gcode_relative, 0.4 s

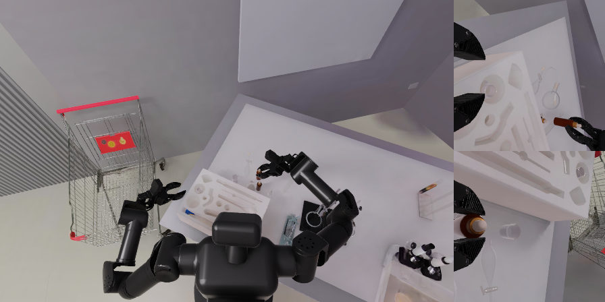R 524 -143 212, 14 63 -77, 97 -24 -1, 29. L 407 297 235, 53 -67 -52, -78 -62 1, 45. Camera -127 19 1478, 53 2 -85, 2 -100 -1

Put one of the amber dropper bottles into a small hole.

T1 G91 G1 X-60.7 Y85.2 Z27.2 A-0.9 B-0.1 C1.5 S17.5
T2 G91 G1 X-30.8 Y74.4 Z45.9 A0.0 B0.1 C17.9 S45.7
